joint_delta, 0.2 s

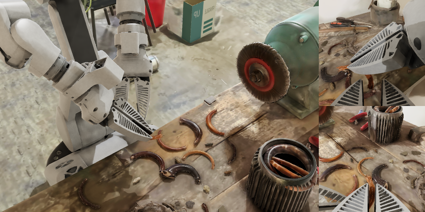R joints -40 -53 -12 -117 33 -57 33, 577 -161 105, 49 53 -70, 74 -68 0, 11. L joints 34 10 45 -119 -54 65 46, 521 -162 98, 65 -43 -63, -55 -83 0, 32. Base. Camera 1091 -493 770, -59 43 -69, 58 81 0

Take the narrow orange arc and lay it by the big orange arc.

R499500502496502497499496 L500500500500499500501501 B500500500
